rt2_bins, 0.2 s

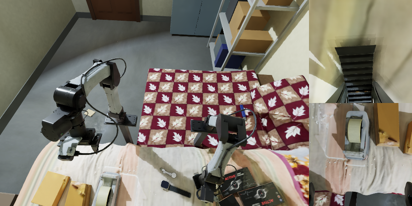R 295 -312 405, 45 4 -89, 8 -100 -1, 97. L 313 232 32, -2 2 -100, 34 -94 -2, 27. Camera 448 -17 1025, -55 -5 -84, -9 100 0

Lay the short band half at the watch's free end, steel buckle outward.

0 128 128 128 128 128 128 3 132 127 150 127 124 128 222
